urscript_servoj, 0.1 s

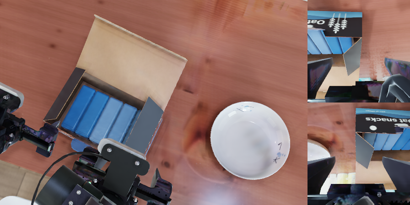R joints 71 115 98 -64 35 76, 215 64 148, 58 -4 -81, 11 99 3, 88. L joints -5 53 39 -41 3 4, 248 277 141, 57 -8 -82, 15 99 0, 88. Camera 161 3 768, 28 9 -96, 30 -95 0
servoj([1.2339, 2.0128, 1.7070, -1.1124, 0.6195, 1.3218]) # right
rq_move(0) # right
servoj([-0.0857, 0.9222, 0.6884, -0.7170, 0.0608, 0.0763]) # left
rq_move(0) # left

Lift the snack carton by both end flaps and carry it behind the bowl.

servoj([1.2302, 2.0558, 1.7598, -1.1635, 0.6045, 1.3343]) # right
servoj([-0.0774, 0.9484, 0.7169, -0.7426, 0.0771, 0.0968]) # left
